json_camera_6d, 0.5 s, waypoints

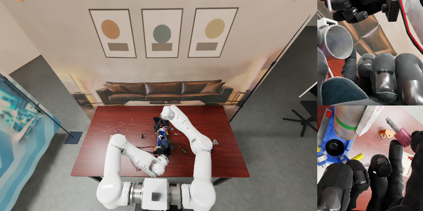R -30 213 1078, -44 84 -32, 6 -32 -94, 10, tips -46 -144 166, -20 -158 155, -30 -151 102, -14 -149 95, -3 -130 70. L 40 265 1055, -44 -59 68, 89 -41 21, 42, tips -33 126 204, -16 173 194, -1 133 118, 2 131 100, 14 126 83. Camera 1282, -2 -63 -77
{"right": {"position": [-0.030, 0.213, 1.078], "rotation": [0.895, 0.438, -0.089, 0.063, -0.322, -0.945], "gripper": 0.010, "thumb": [-0.046, -0.144, 0.166], "index": [-0.020, -0.158, 0.155], "middle": [-0.030, -0.151, 0.102], "ring": [-0.014, -0.149, 0.095], "little": [-0.003, -0.130, 0.070]}, "left": {"position": [0.040, 0.265, 1.055], "rotation": [-0.155, -0.697, -0.700, 0.887, -0.410, 0.212], "gripper": 0.042, "thumb": [-0.033, 0.126, 0.204], "index": [-0.016, 0.173, 0.194], "middle": [-0.001, 0.133, 0.118], "ring": [0.002, 0.131, 0.100], "little": [0.014, 0.126, 0.083]}}

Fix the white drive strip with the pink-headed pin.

{"right": {"position": [-0.031, 0.225, 1.076], "rotation": [0.889, 0.448, -0.097, 0.068, -0.338, -0.939], "gripper": 0.002, "thumb": [-0.046, -0.144, 0.166], "index": [-0.021, -0.159, 0.155], "middle": [-0.030, -0.151, 0.102], "ring": [-0.014, -0.149, 0.095], "little": [-0.003, -0.130, 0.070]}, "left": {"position": [0.040, 0.265, 1.055], "rotation": [-0.155, -0.697, -0.700, 0.886, -0.411, 0.213], "gripper": 0.028, "thumb": [-0.033, 0.126, 0.204], "index": [-0.016, 0.174, 0.194], "middle": [-0.001, 0.133, 0.118], "ring": [0.002, 0.131, 0.100], "little": [0.014, 0.126, 0.083]}}
